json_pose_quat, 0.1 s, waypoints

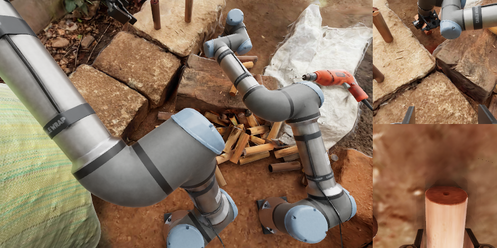R 932 -179 -51, 17 -16 -97, 68 74 0, 46. L 699 309 457, 17 -52 -84, -95 -30 0, 67. Camera 190 234 924, 29 -11 -95, -12 -99 7
{"right": {"position": [0.932, -0.179, -0.051], "rotation": [0.109, 0.360, 0.925, -0.044], "gripper": 0.046}, "left": {"position": [0.699, 0.309, 0.457], "rotation": [0.169, 0.774, -0.565, 0.232], "gripper": 0.067}}

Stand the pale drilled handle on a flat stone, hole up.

{"right": {"position": [0.932, -0.179, -0.052], "rotation": [0.107, 0.360, 0.926, -0.045], "gripper": 0.018}, "left": {"rotation": [0.169, 0.773, -0.565, 0.232]}}
